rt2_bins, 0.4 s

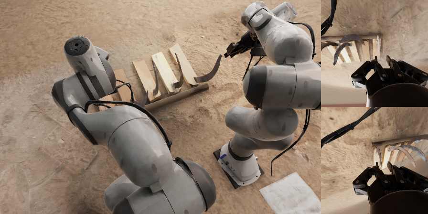R 407 -409 303, 32 34 -88, 4 93 38, 38. L 425 263 388, 30 -2 -95, 6 100 0, 38. Camera -182 255 1132, 47 -22 -86, -42 -91 0

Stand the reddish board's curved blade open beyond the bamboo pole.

0 128 128 128 128 128 128 145 128 128 128 128 128 128 145
